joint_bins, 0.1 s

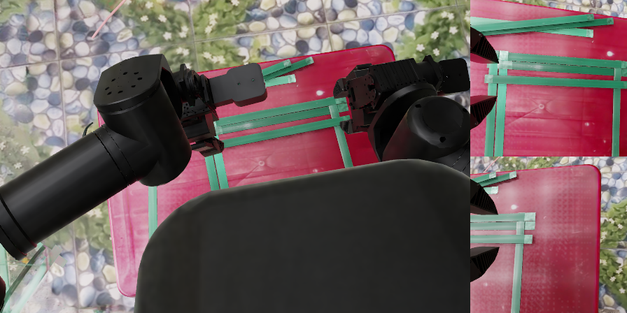R joints -3 -35 36 -106 -131 -36 -64, 364 -221 92, 21 11 -97, -98 2 -21, 39. L joints -41 23 -76 -93 -8 59 -51, 372 6 95, 0 -24 -97, -100 1 0, 39. Camera 97 29 1030, 23 -5 -97, -22 -98 0

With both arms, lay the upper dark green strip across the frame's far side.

done
